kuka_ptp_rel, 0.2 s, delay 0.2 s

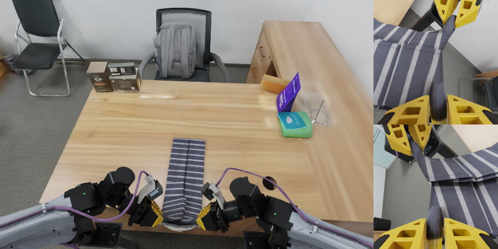R joints 59 48 20 -7 -37 28, 48 -59 137, -18 87 -46, 69 -23 -69, 11. L joints -55 48 23 -16 42 -22, 46 71 140, -22 -84 -49, -70 -21 68, 12. Camera -72 -22 818, 58 3 -81, 6 -100 0

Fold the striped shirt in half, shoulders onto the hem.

R: PTP_REL {A1 -8.60, A2 6.92, A3 8.21, A4 -8.14, A5 -9.17, A6 -3.94}
R: GRIP(0.0)
L: PTP_REL {A1 7.98, A2 8.66, A3 9.16, A4 -8.49, A5 8.42, A6 4.88}
L: GRIP(0.0)
